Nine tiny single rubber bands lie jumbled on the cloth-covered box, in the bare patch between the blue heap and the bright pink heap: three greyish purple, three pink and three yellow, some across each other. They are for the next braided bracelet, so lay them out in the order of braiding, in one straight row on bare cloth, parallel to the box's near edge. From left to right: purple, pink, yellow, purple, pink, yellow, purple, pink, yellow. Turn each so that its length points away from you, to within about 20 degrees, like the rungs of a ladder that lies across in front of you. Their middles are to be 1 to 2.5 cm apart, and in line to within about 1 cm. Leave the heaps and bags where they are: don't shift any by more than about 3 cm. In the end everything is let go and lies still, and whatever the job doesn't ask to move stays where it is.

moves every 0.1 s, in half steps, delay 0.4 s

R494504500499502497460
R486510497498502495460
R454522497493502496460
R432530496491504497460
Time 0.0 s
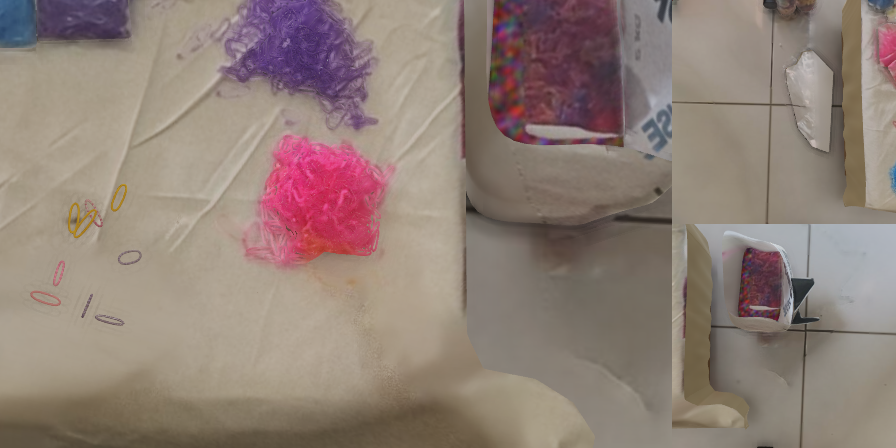C573 R590627306500589546600498503093 L414624302499587548600501500093

R396540496488504498470
R377548496486510497489
R356550501485514499500
R344550510487518502500
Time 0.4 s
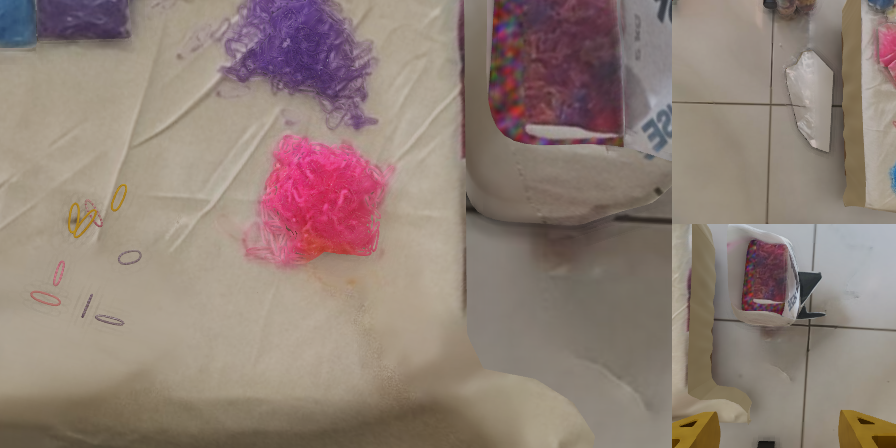C573 R585629305500591542600497506034 L414624302499587548600501500093

R335562507481520506500
R324564501478520509500
R331564493473520504500
R341566483469518498500
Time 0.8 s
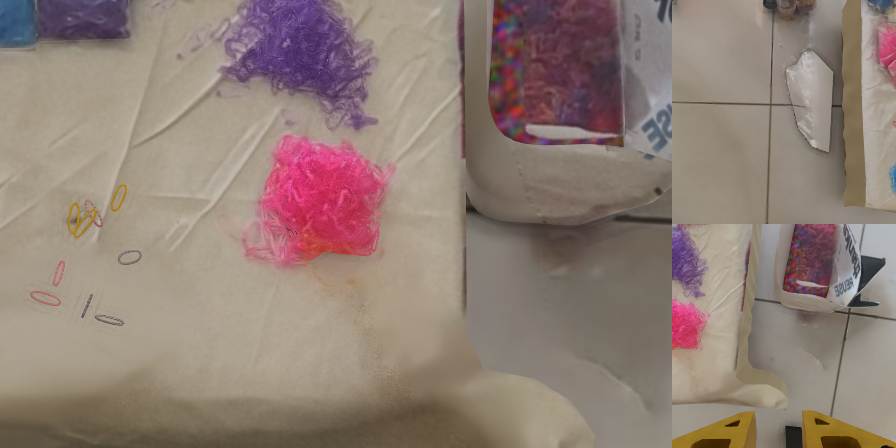C573 R561637303498594534599497514014 L414624302499587548600501500093

R344570480469516498500
R347570477469516498500
R367566475470514496500
R386562476472512497500
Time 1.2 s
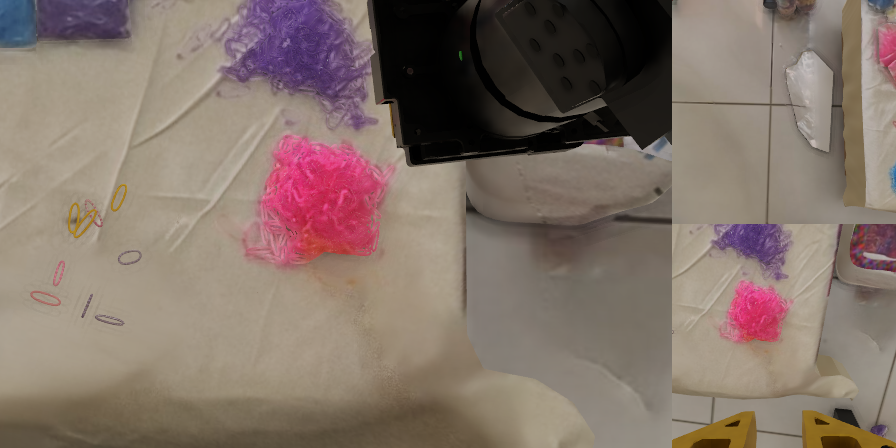C573 R532649303499598520599499514014 L414624302499587548600501500093

R424554474475510493500
R450544472477508492500
R479540476482506492500
R492540480486506493500
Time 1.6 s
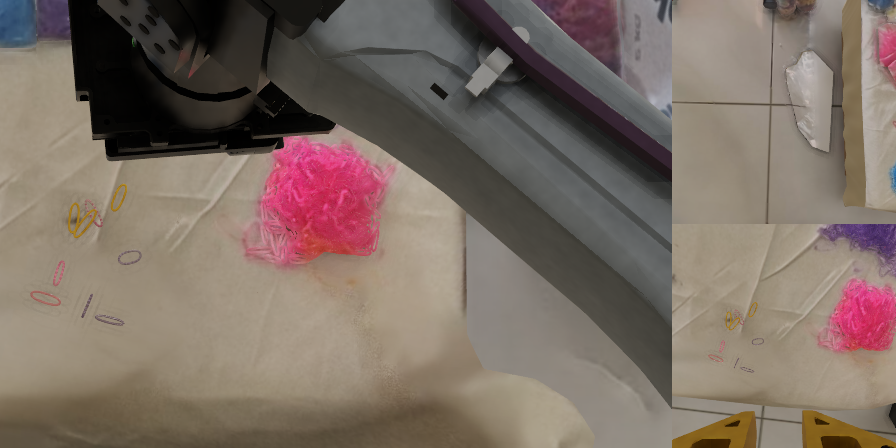C573 R504661303498600509599501511014 L414624302499587548600501500093

R507532486491504490500
R510528491495504490500
R510524491495502490500
R509520492495502490500
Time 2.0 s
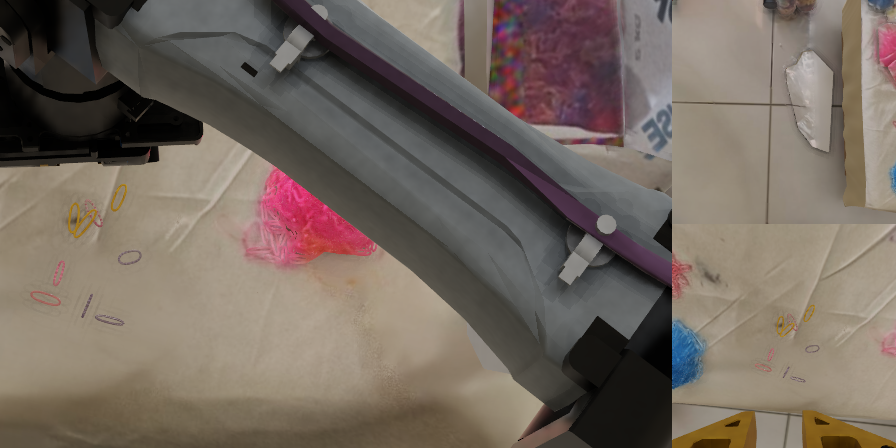C573 R493668302497600503600503509014 L414624302499587548600501500093

R510520491495502490500
R510520491495502490500
R510518491495502490500
R510518491495502490500
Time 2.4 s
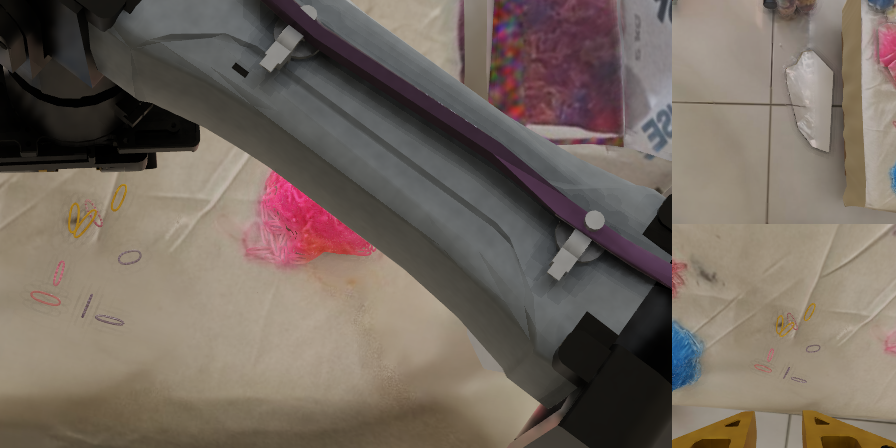C573 R493669302497600502600502508014 L414624302499587548600501500093

R510520491495502490500
R510520491495502490500
R510520491495502490500
R510518491495502490500
R510518491495500490500
R509518492497500490500
R511514493496500492500
R511514493496500492500
R511514493496500492500
R508512494496500492500
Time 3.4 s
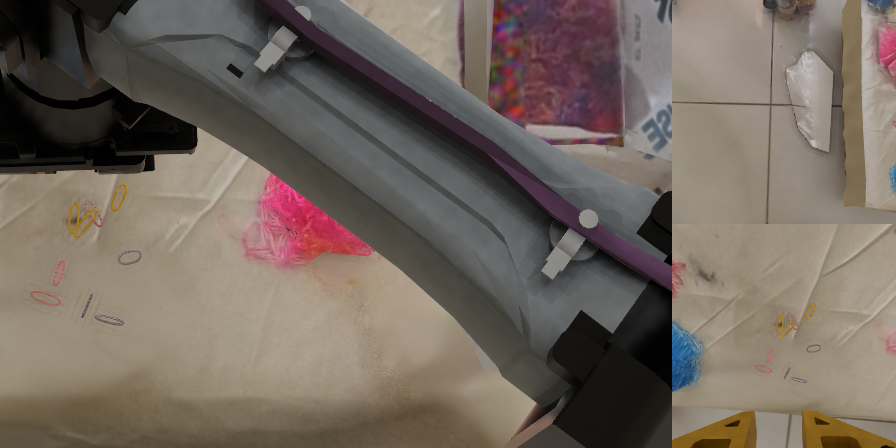C573 R493670302498600502600502508014 L414624302499587548600501500093

R508512494496500492500
R508512494496500492500
R508512494496500492500
R508512494496500492500
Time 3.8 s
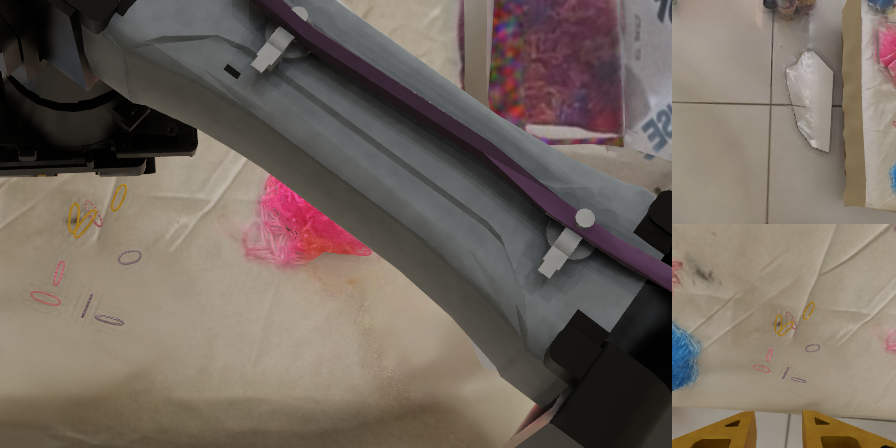C573 R493670301498600501600502508014 L414624302499587548600501500093

R508508494498500493500
R508504494
R508498494
R510498495
R510498495
R510498495
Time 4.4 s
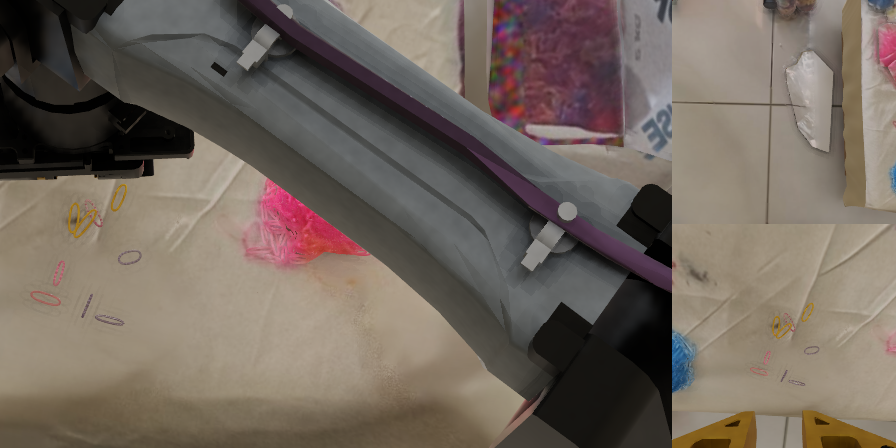C573 R493672301500600501600500508014 L414624302499587548600501500093

R510498495
R510498495
R508498494
R508498494
R506496496
R506496496
R506496496
R505496498
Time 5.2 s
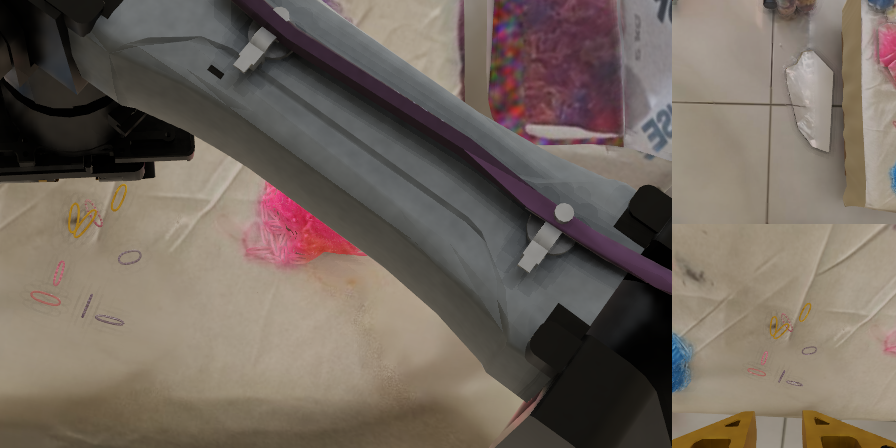C573 R494672301501600501600499508014 L414624302499587548600501500093

R505496498
R505496498
R503496497
R503496497
R503496497
R503496497
R503496499
R503480492502488505500
R504466489508476509500
R504482476508442509500
R497488472510410514500
R489502471511384517500
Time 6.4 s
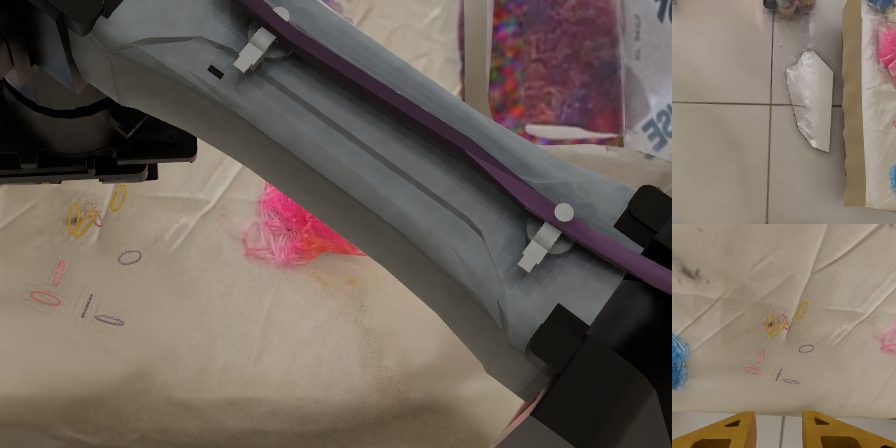C573 R494672301502600500600498508014 L414624302499587548600501500093

R481516475512370519500
R476526477512362519500
R474528478512358521500
R468522487513376524500
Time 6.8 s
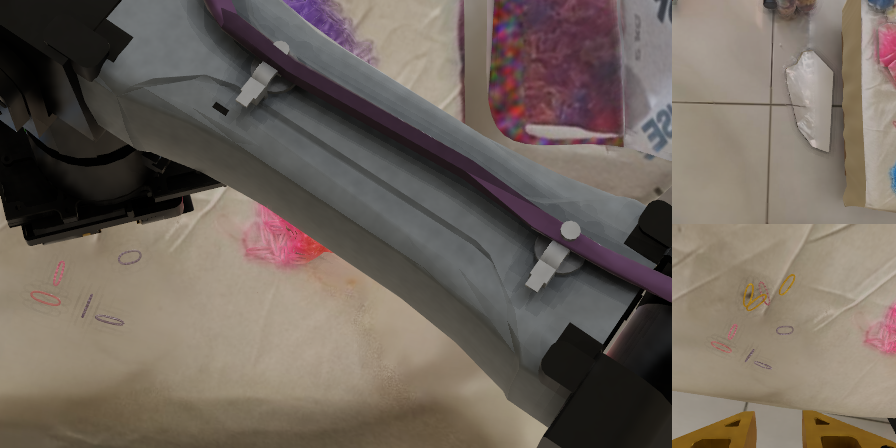C573 R498676295506600497595495532014 L414624302499587548600501500093

R466516495512394525500
R468520506510428520500
R471528511506454515500
R471514516506474513500
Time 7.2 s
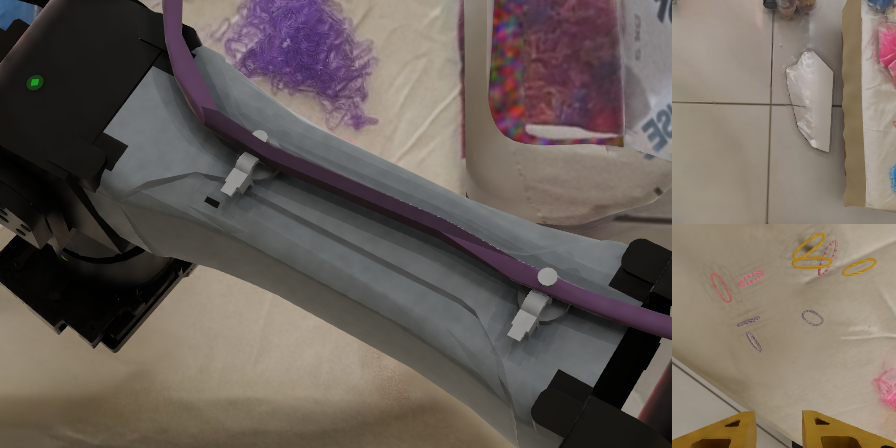C573 R501686287507600497558498582014 L414624302499587548600501500093

R475508512504484512500
R480506510503488510500
R483506507502490507500
R483506507502492507500
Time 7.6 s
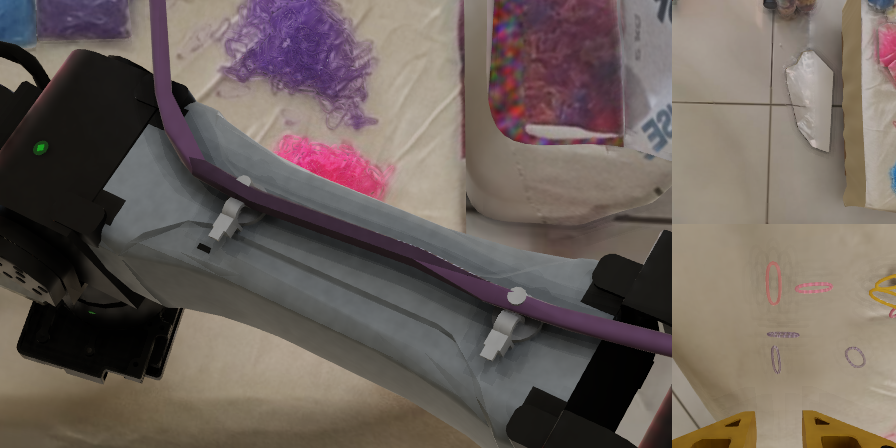C573 R500692285505600499528500596014 L414624302499587548600501500093

R483506507502494507500
R483506507502494507500
R485506506502494507500
R485506506502494507500
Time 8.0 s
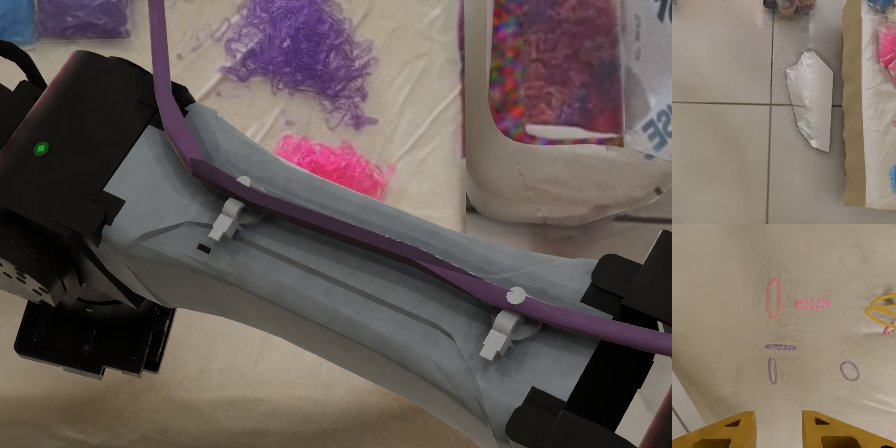C573 R499692286503600500525499597014 L414624302499587548600501500093

R485506506502494507500
R484504505502494507500
R483504507502494507500
R485504506500494506500
R488504504501496504500
R488504504501496504500
R489504502
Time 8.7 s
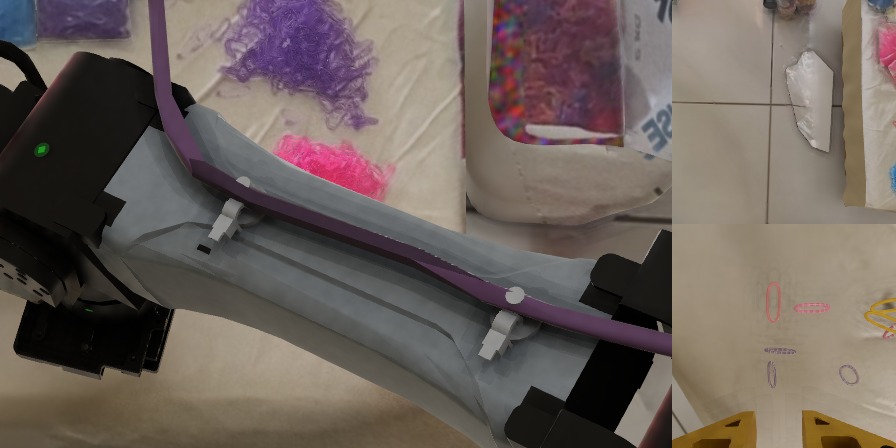C573 R499693286503600501524499597014 L414624302499587548600501500093

R488504504501496504500
R488504504501496504500
R488504504
R488502504
R489504502
R490502503
R490502503
R490502503
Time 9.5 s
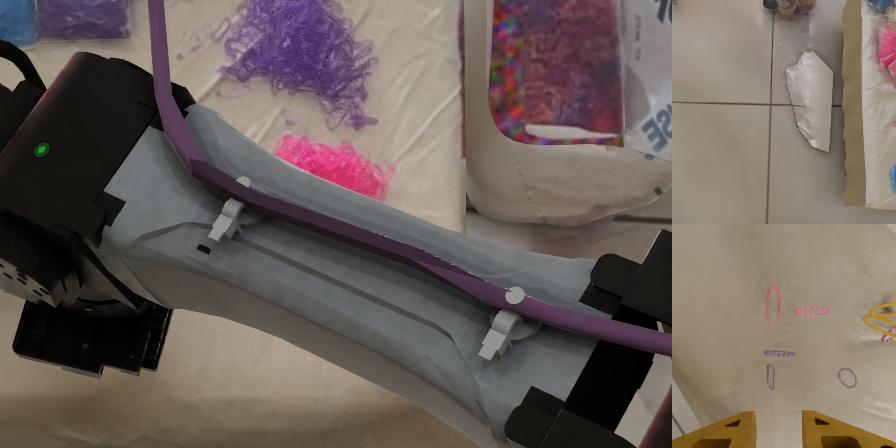C573 R499693286502600501523499597014 L414624302499587548600501500093

R491502501
R491502501
R491502501
R491502501
R491502501
R493502502
R494500500
R496500501
R496498499
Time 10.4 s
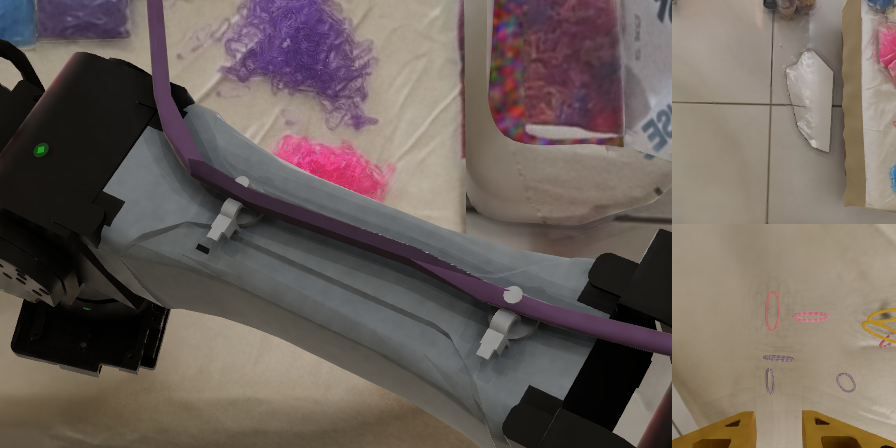C573 R498693287502600501523499597014 L414624302499587548600501500093

R496498499
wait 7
R494506500
R489512496500498500500
R493522496499498497500
R498528495498498495500
R503526499498500495500
R504524499498500495500
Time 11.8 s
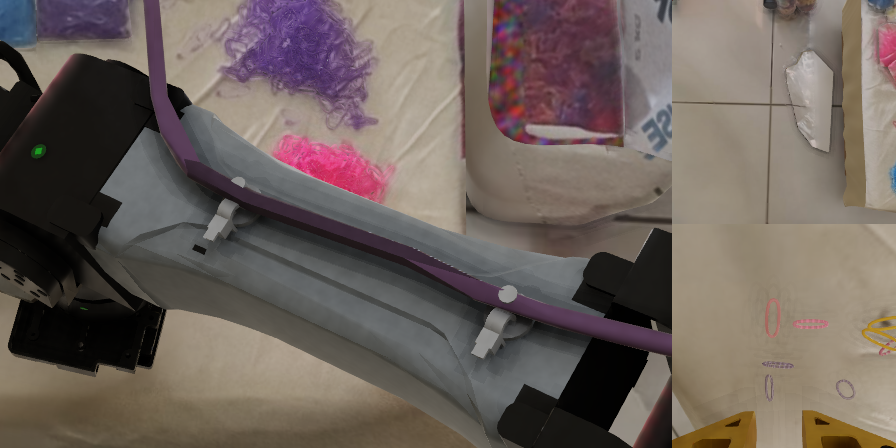C573 R497693287501600501522498598014 L414624302499587548600501500093

R504522499498500495500
R507522498498500495500
R508526496496500492500
R510532495494500492500
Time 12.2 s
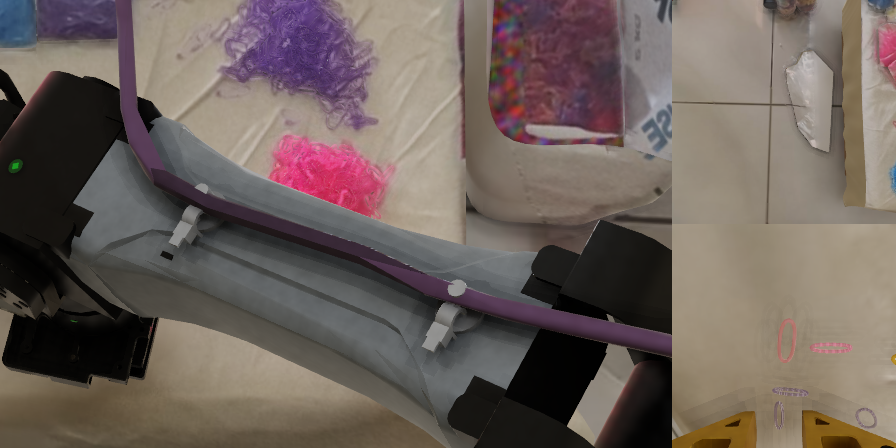C573 R497698286504600500521499598014 L414624302499587548600501500093

R513538494493500489500
R513544494493500489500
R513544494493500489495
R515544493493500489495
R516544491493500489495
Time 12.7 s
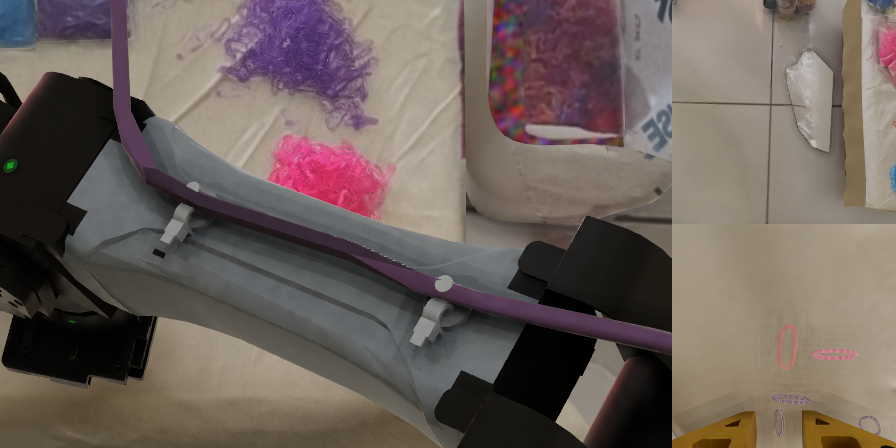C573 R497698286505600499520500598014 L414624302499587548600501500093

R517544489493502489495
R516544491492502491495
R516544491493502489500
R518544489493502489500
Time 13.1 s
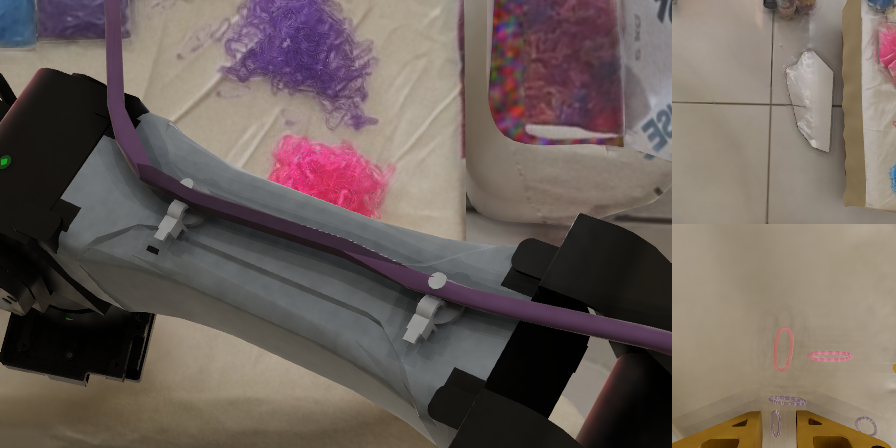C573 R497698286505600500520499598008 L414624302499587548600501500093

R518544489493502489500
R518544491493502489500
R516540491492502491500
R516538491494502492500
R515534493494502492500
R515532493494502492500
R503482499502502505500
R489432507510502520500
R493424521508518513500
R495418532502534507500
R482430553501572503500
R478454564498606499500
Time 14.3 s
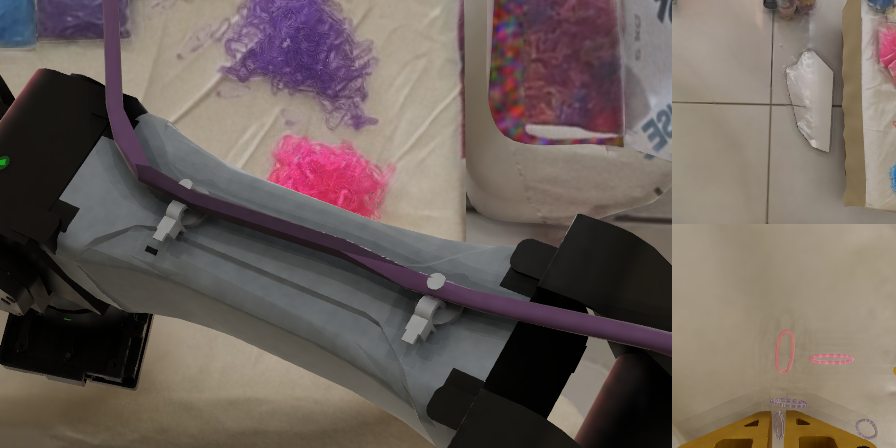C573 R497698286505600500520499598001 L414624302499587548600501500093

R477490566493632496500
R481512561487646494500
R468508567490650509500
R456496578498650525500
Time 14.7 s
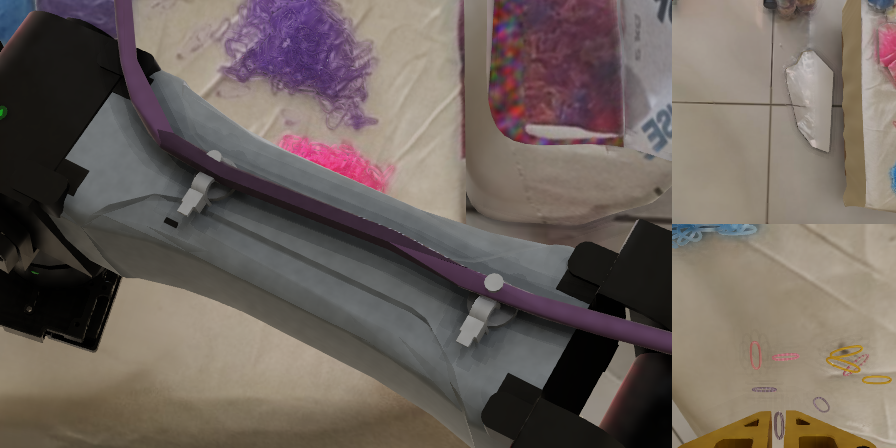C573 R490687292496600505536497593001 L414624302499587548600501500093

R466490562500624525500
R472494552500598523500
R483522518497562514500
R492546491494536504500
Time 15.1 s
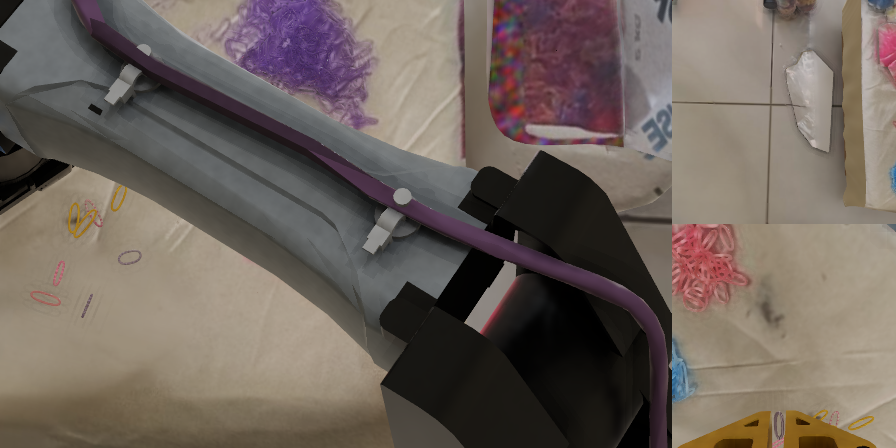C573 R482689305495600506584501554001 L414624302499587548600501500093

R498544487494520500500
R501528492494514498500
R496510499497510501500
R497506501499508502500
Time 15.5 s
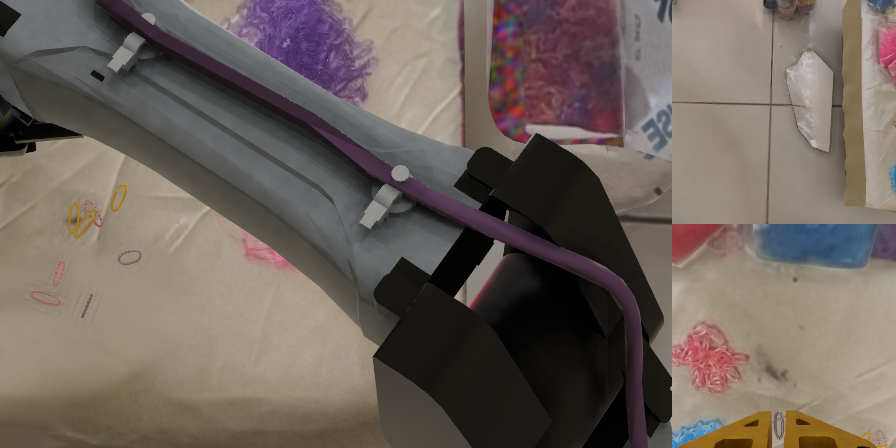C573 R479689310490599510599509514001 L414624302499587548600501500093

R497504501499508502500
R497504501499506502500
R500504500499506502500
R500504500499506502500
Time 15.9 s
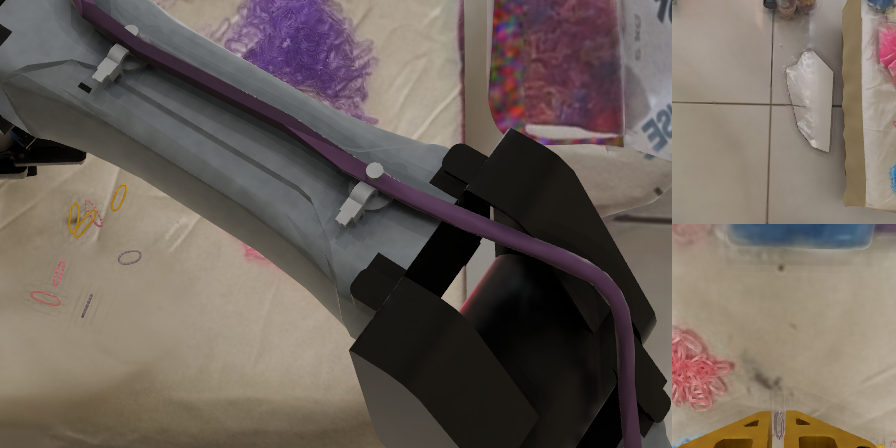C573 R479693309492599508599508509001 L414624302499587548600501500093

R500504500499506502500
R501504498497506501500
R503504499498506499500
R503504499498506499500
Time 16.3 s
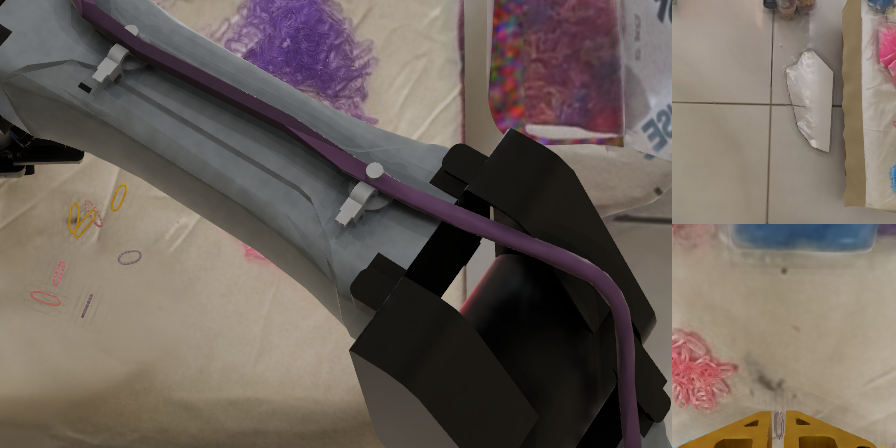C573 R479693309491599508599508509001 L414624302499587548600501500093

R503504499498506499500
R502508505500506500500
R502512511499506502500
R503522510498506499500
R506532506497506497500
R508538503496504494500
R508536503496504494500
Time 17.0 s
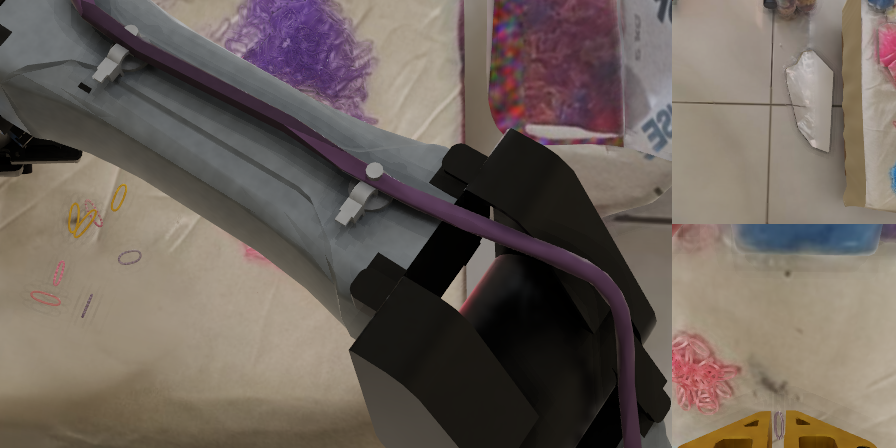C573 R478693309490599509599509509001 L414624302499587548600501500093

R508530503497504497500
R508526503497504497500
R505518504499504497507
R505516504499504497507
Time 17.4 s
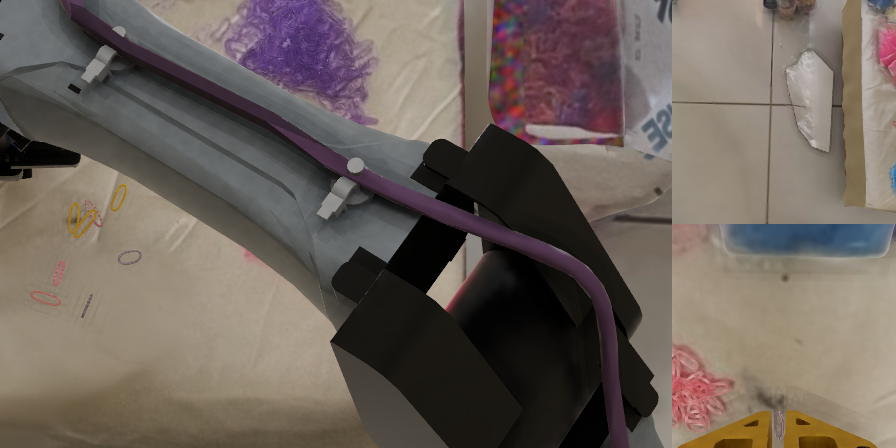C573 R478697309492599507599507509001 L414624302499587548600501500093

R499468510504504508506
R491420514511504517500
R515412488502514507500
R537402460494522498500
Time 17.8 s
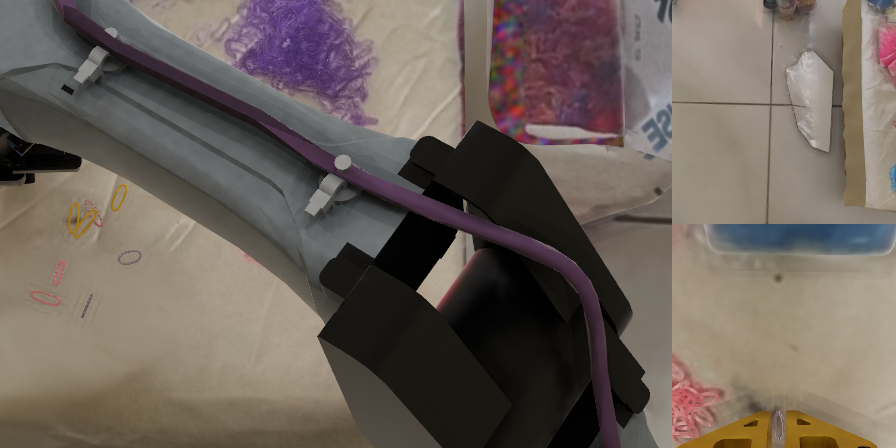C573 R479698309493600507599506509003 L414624302499587548600501500093

R559412427487536487508
R577434399482546479508
R565458404486546487505
R546472423494544498500
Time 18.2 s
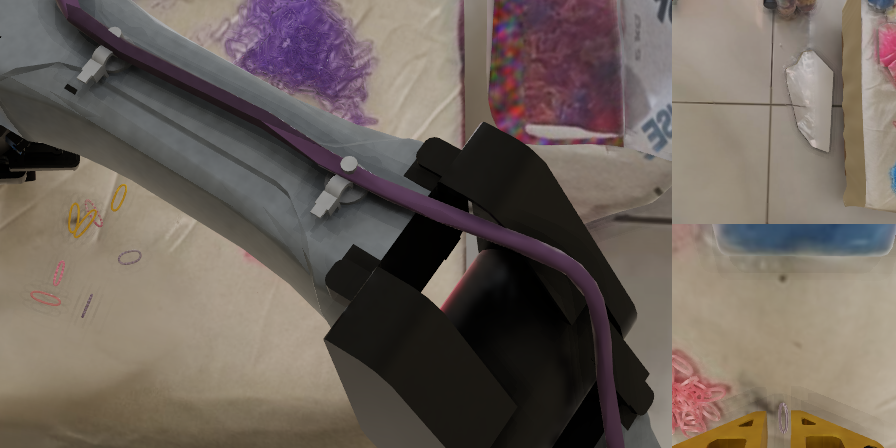C573 R478696309492599507599508507005 L414624302499587548600501500093

R531502458498534499500
R513526486500524500500
R499518504502514505500
R498508506501510503500
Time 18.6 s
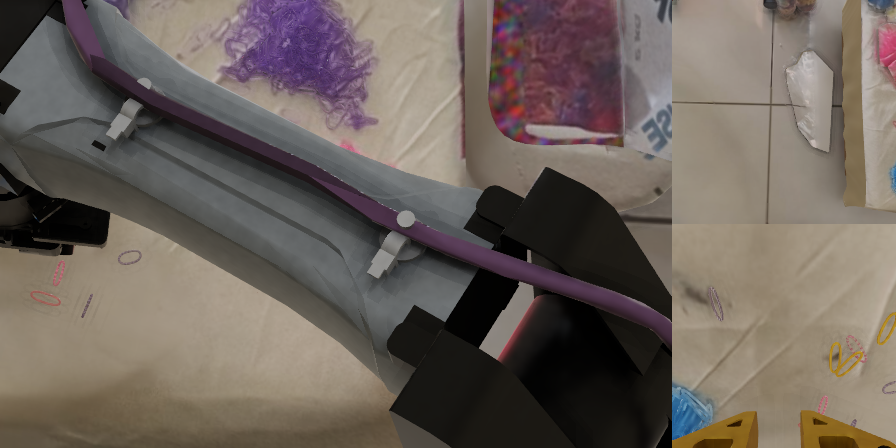C573 R486691296501600501599499490013 L414624302499587548600501500093

R501502503499508502500
R504500501500506500500
R506500502
R506500500
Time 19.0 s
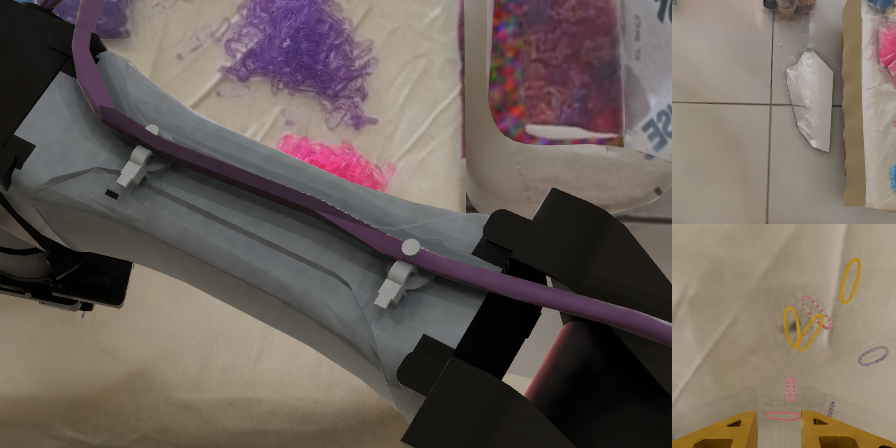C573 R489694292502600500598498481013 L414624302499587548600501500093

R506500500
R506500500
R508500501
R508500501
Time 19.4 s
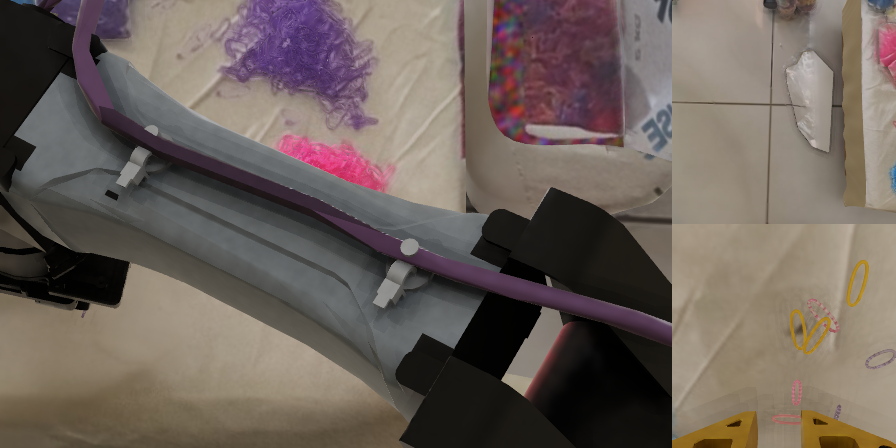C573 R488694292501600500598499480013 L414624302499587548600501500093

R508500501
R508500501
R508500501
R513508500499504497507
R515516499498504495507
R515516499498502495500
R510514501
R510520501498502495500
R510524501496502494500
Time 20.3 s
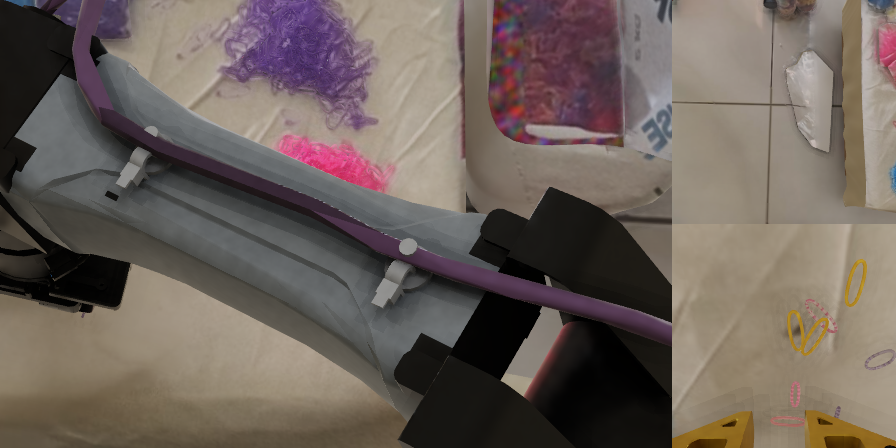C573 R489695292502600500598498479018 L414624302499587548600501500093

R510528501496502492500
R511530499494502492500
R510528501494502492500
R513532500494502492500
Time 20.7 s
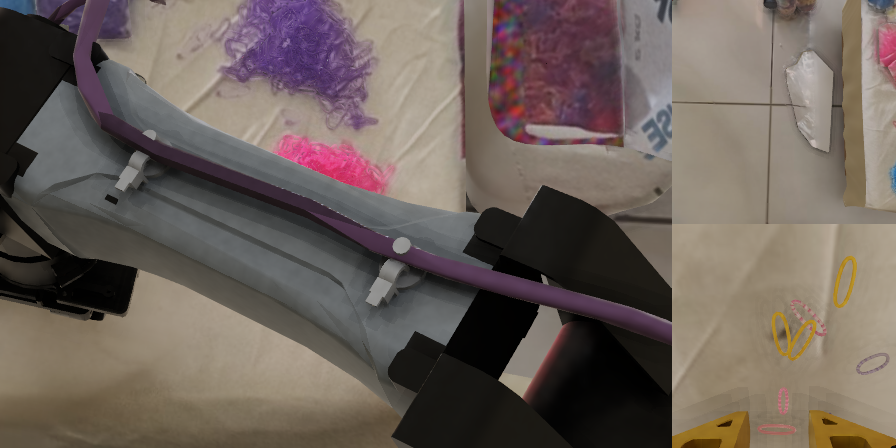C573 R490697291503600499598497479019 L414624302499587548600501500093

R513538498493502489500
R515544499493502489500
R515544499493502489495
R515544499493502489495
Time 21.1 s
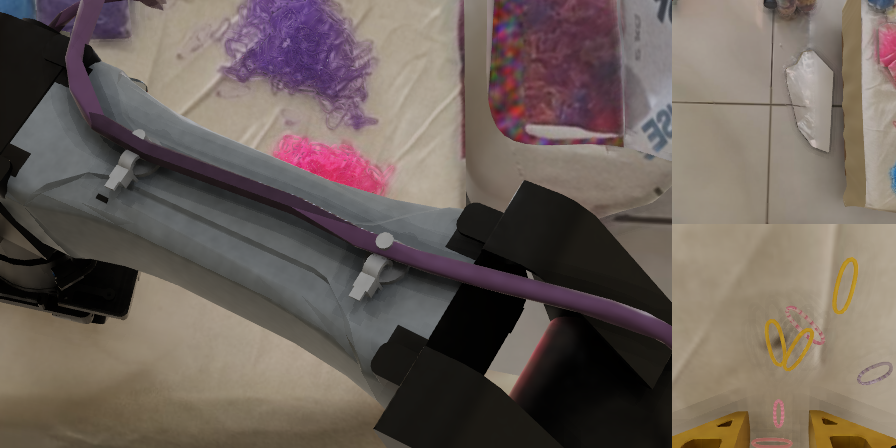C573 R490698291505600498598495479019 L414624302499587548600501500093

R516544497493502489492
R518544498494502487493
R520544496494502487494
R525542496494502485495
R527542496493502485495
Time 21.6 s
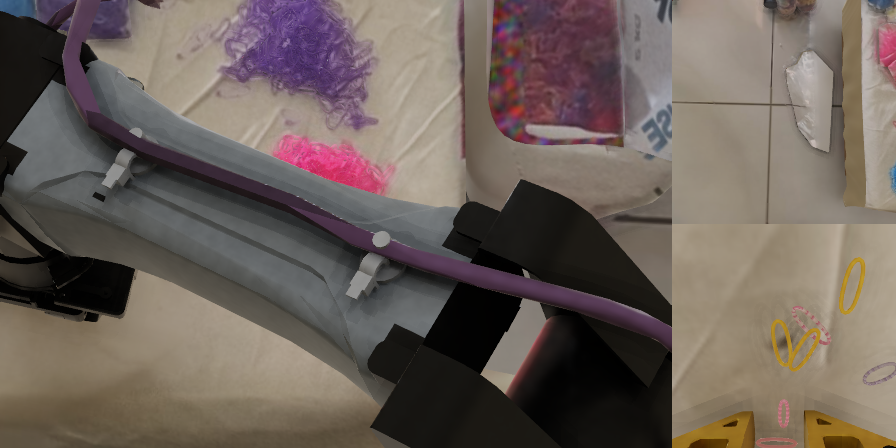C573 R490698291504600498598496479014 L414624302499587548600501500093

R531542496493502483500
R532542494493502483500
R532542494493502483500
R532542494493502483500
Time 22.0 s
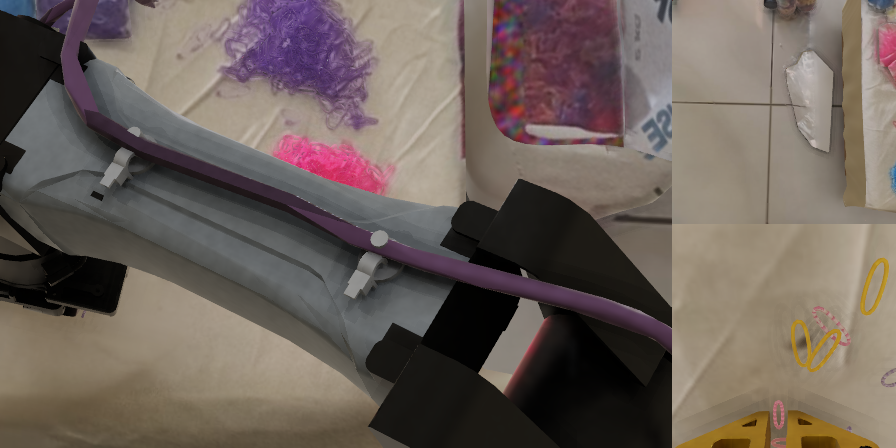C573 R488698292502600498598498479002 L414624302499587548600501500093

R532540494493502483506
R531536496495502484500
R529534495495502484500
R528532497494502485500
R518480504503502497500
R508428509509502510500
R510424531507496504500
R513420555503490499500
R488430591509474505500
R471456610515460512500
R483502587515454505500
R493522563513454498500
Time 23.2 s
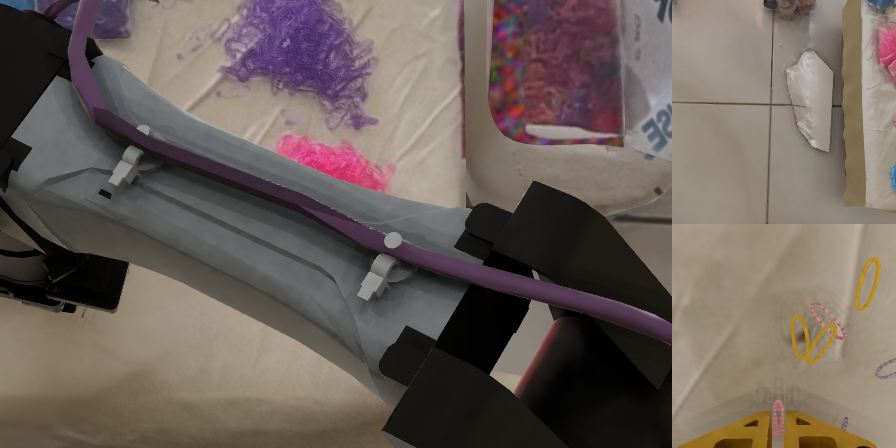C573 R488695293500600499598499479001 L414624302499587548600501500093

R499536523506464494500
R494542498504472495500
R496530494503480497500
R499522497503486497500
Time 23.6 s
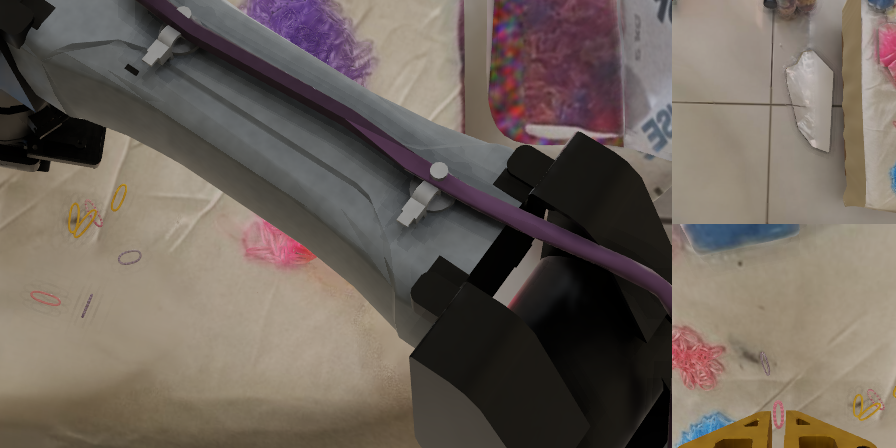C573 R483688309491599506599509491001 L414624302499587548600501500093

R495508502504490499500
R494506504504492499500
R495506502504492499500
R497506503503494499500
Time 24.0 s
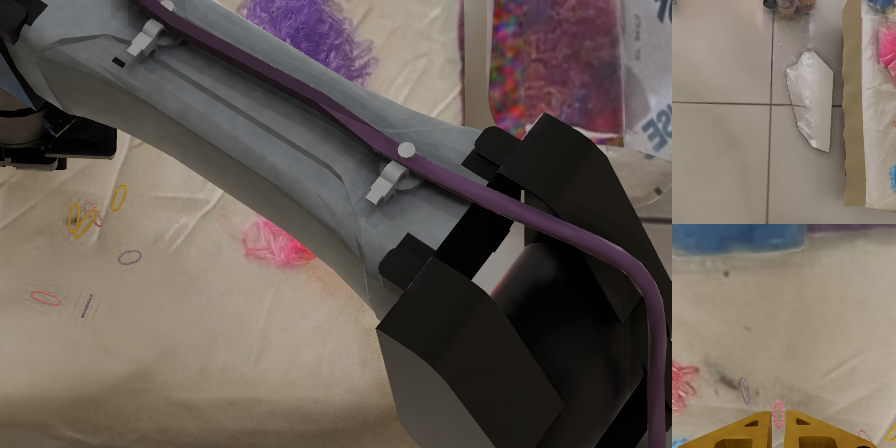C573 R484693309493600504600507502001 L414624302499587548600501500093

R497506501503494497500
R497506501503494497500
R497506503503494499500
R497506503504494499500
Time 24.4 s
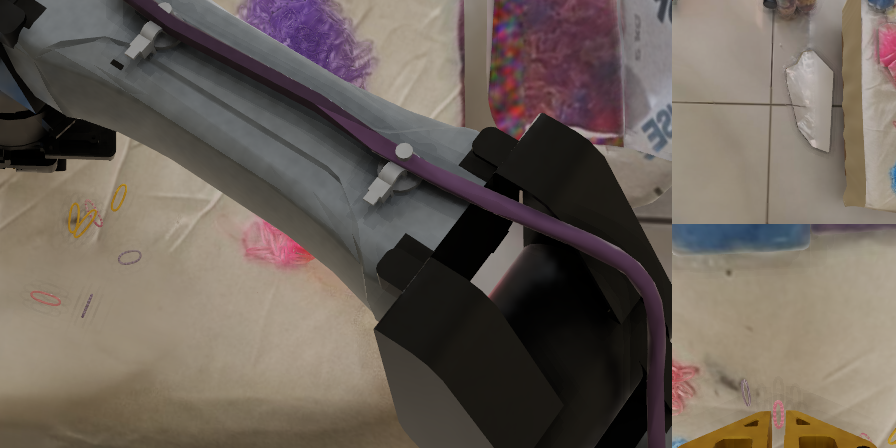C573 R483693309493600505600507503001 L414624302499587548600501500093

R497506503504494499500
R499506504503494497500
R499504504503494497500
R497504503503494499500
R496502505504494499500
R496518499501494498500
R498534495498494495500
R499542491496494494500
R501544492496494492500
R501538492496494494500
R500532494498494495500
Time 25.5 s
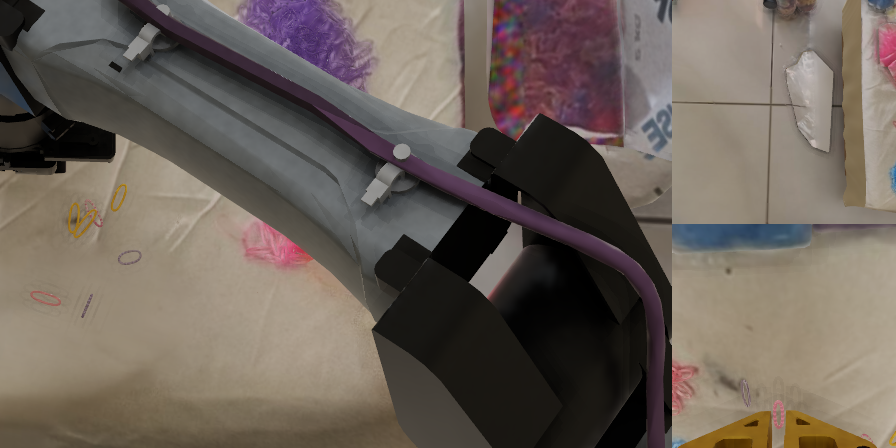C573 R483694309493600504600507503001 L414624302499587548600501500093

R499522496499494497514
R499518497499494497507
R495472502505494504500
R493426508511496512500
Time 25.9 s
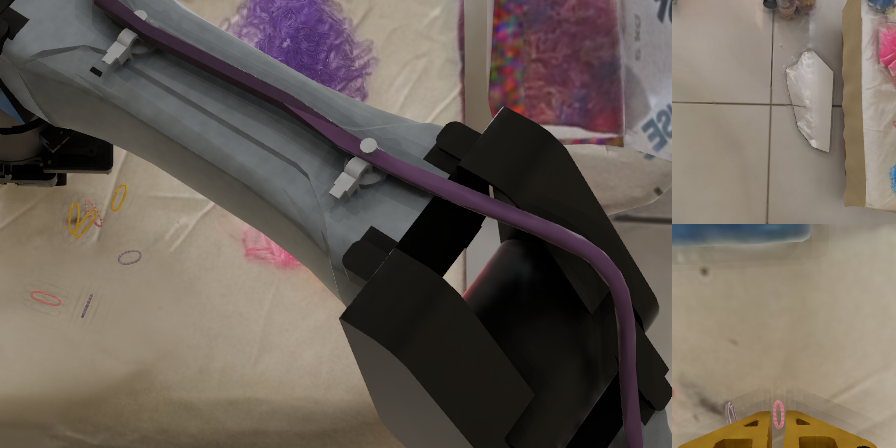C573 R483698308496600503600504503001 L414624302499587548600501500093

R528414503506510502500
R562402498500524494500
R589412486494544487508
R610434481491560484508
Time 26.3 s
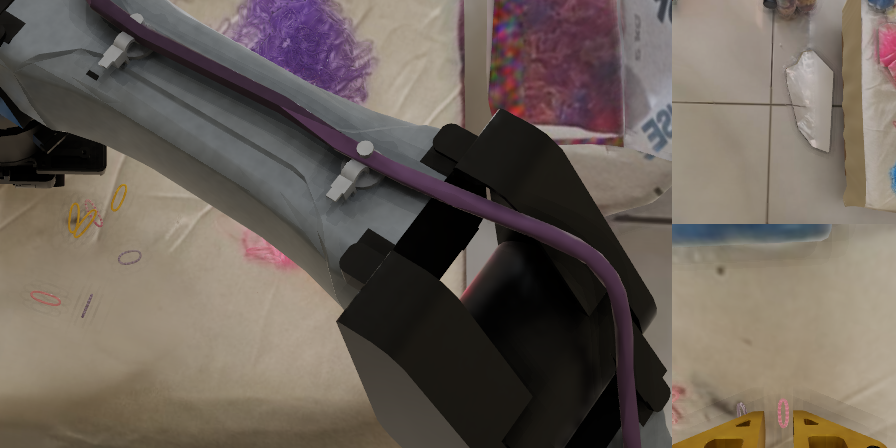C573 R482698308494600503600506504007 L414624302499587548600501500093

R596460486495562490505
R569472496503556499500
R531502496504534499500
R502528494506516500500
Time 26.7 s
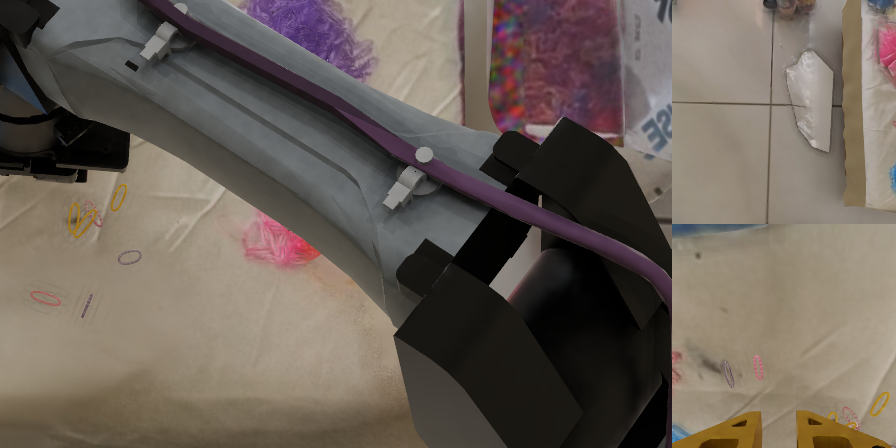C573 R488691307496600502600504492012 L414624302499587548600501500093

R490518503508506501500
R494508506506504500500
R496500507506502500500
R498498506
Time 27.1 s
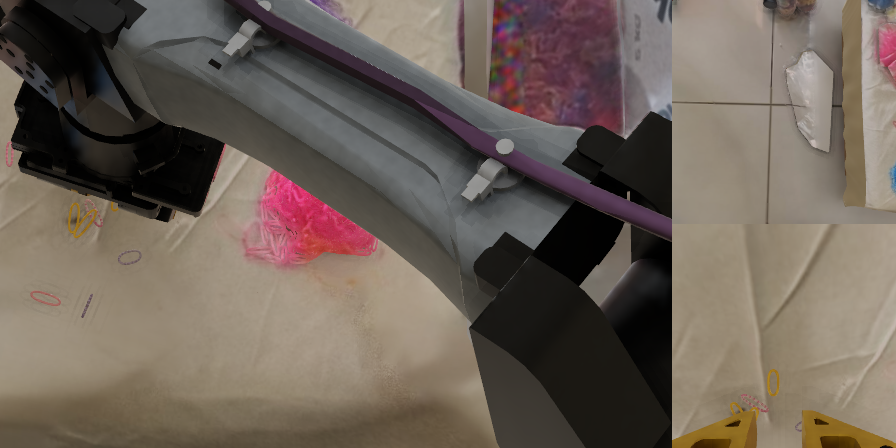C573 R499693304502600496595497469014 L414624302499587548600501500093

R501500504
R501498504
R503498503
R503498503
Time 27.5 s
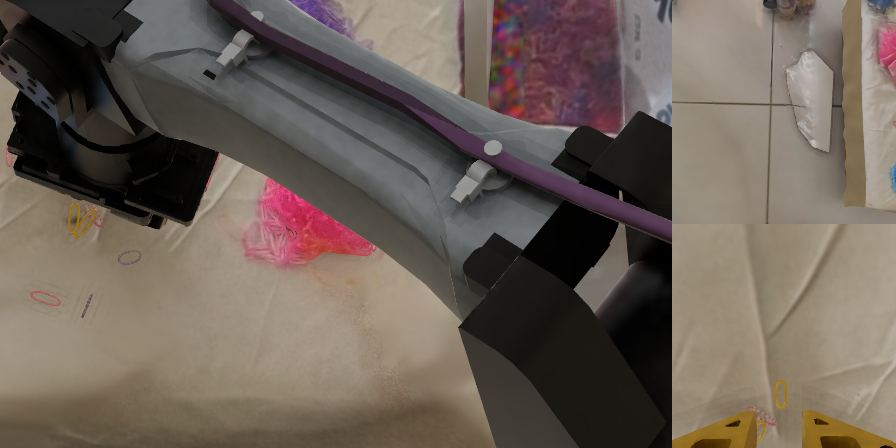C573 R498694304501600498594499467014 L414624302499587548600501500093

R503498503
R503500503
R503498503
R503498503
R503500503
R503498503
R504510499499498496500
R506524496496498494500
R508530494496498494500
R508534494494498494500
R508532494494498494500
R508530494494498494500
R506530494494496494500
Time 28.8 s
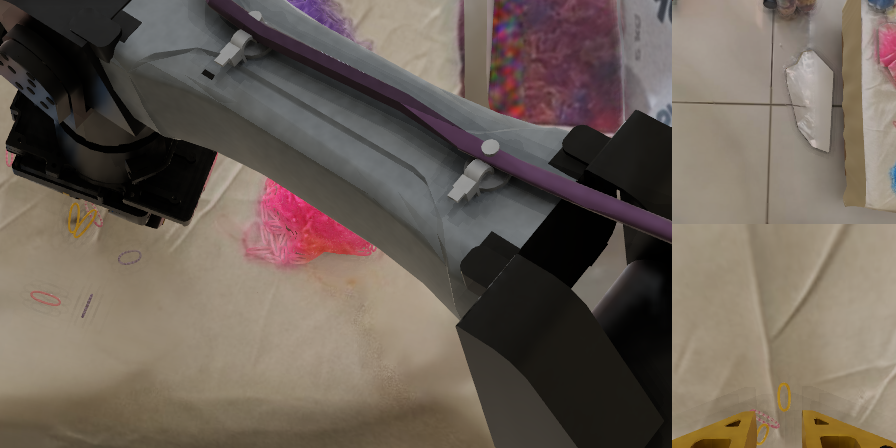C573 R498695304501600497594498466014 L414624302499587548600501500093

R509532492494496492500
R509532492494498492495
R508532494494498492495
R509532492494498492495
